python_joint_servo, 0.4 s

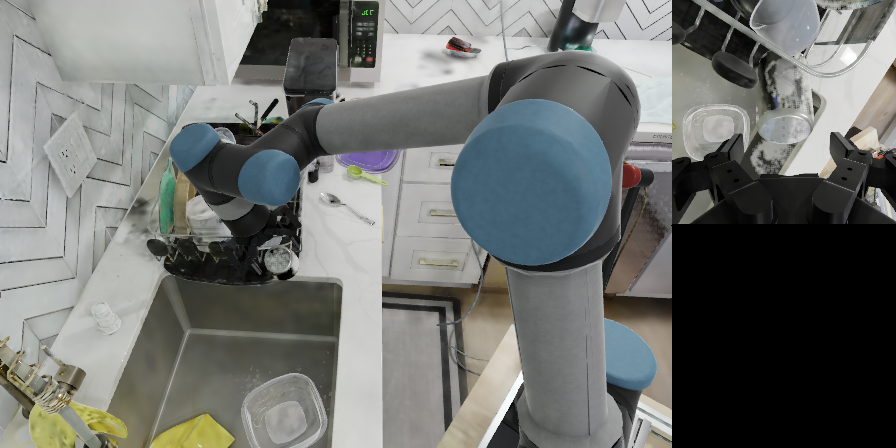R joints -172 -68 95 -103 -105 28, 537 143 141, -19 -29 -94, -29 -90 33, 78. Camera 48 516 814, 48 -53 -70, -74 -67 0
arm.servo_j([-3.007, -1.187, 1.650, -1.798, -1.834, 0.493])
arm.gripper.move(0.078)

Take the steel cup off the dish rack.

arm.servo_j([-3.023, -1.156, 1.663, -1.843, -1.838, 0.476])
